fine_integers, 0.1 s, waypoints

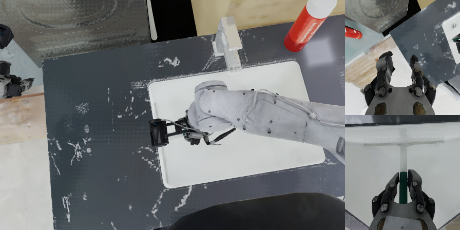R 405 -34 -49, 2 22 -98, 100 -1 2, 22. L 528 331 199, 43 -26 -86, -50 -87 1, 44. Camera 188 41 928, 27 -4 -96, -16 -99 0
40498,-3433,-4950,-21223,-21090,-2541,2204,52817,33066,19873,28054,-7475,7542,4411

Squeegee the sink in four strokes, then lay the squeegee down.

40242,-3433,-5854,-21245,-21124,-2437,93,52839,33036,19822,28068,-7680,7459,4480
